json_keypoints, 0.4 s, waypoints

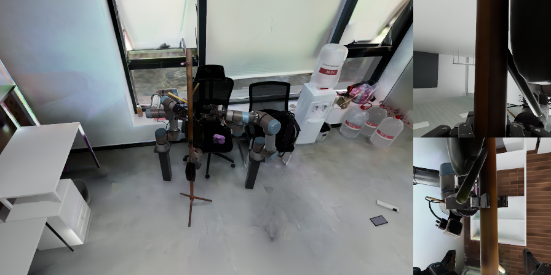R -394 37 1374, 10 99 3, -100 10 1, 87. L -401 108 1299, -61 -79 -3, 79 -61 0, 37. Camera -1662 -99 2319, 73 6 -69, 10 -99 2
{"right": {"points": [-405.6, -82.3, 1369.8, -340.7, 31.9, 1373.1, -447.1, 42.3, 1374.6]}, "left": {"points": [-327.8, 202.4, 1302.6, -378.8, 90.2, 1299.4, -423.6, 124.8, 1299.4]}}

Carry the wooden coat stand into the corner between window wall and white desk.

{"right": {"points": [-406.3, -100.6, 1367.9, -343.7, 14.9, 1370.7, -450.7, 23.0, 1371.5]}, "left": {"points": [-324.3, 202.4, 1305.6, -391.1, 102.3, 1303.3, -406.8, 114.7, 1303.4]}}
